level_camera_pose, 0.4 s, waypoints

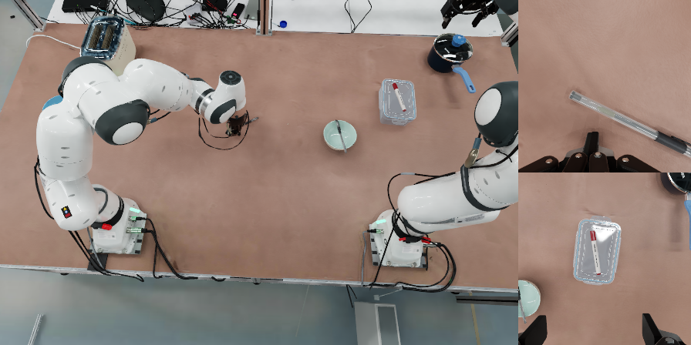R 612 673 760, 3 100 -4, 100 -3 3, 89. L -94 1116 640, -1 100 0, 56 1 83, 1. Camera 1133, 0 93 38, 100 0 0
R653668440503600496600497503089 L477779410499600500556501583001

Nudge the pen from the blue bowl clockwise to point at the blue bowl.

L466780430499600500567500574000
